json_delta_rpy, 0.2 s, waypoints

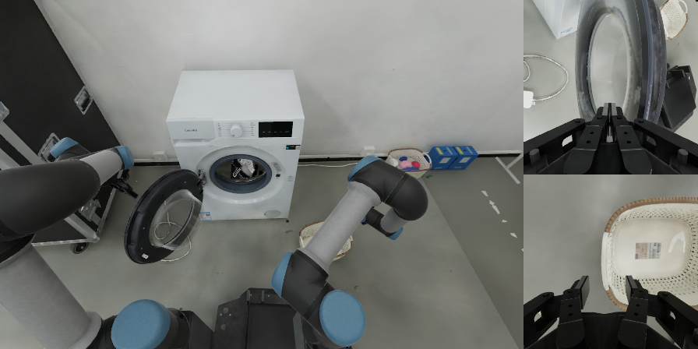R 547 -593 270, -2 6 -100, -26 96 6, 43. L 483 458 695, -6 -46 -89, -47 -77 43, 1. Camera -108 -36 1530, 63 -3 -78, -4 -100 1

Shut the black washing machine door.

{"right": {"position": {"x": -0.1, "y": 0.1, "z": -0.1}}, "left": {"position": {"x": -33.5, "y": 10.8, "z": -46.9}, "rotation": {"roll": -4.9, "pitch": 0.3, "yaw": -2.9}, "grip": 0.00}}
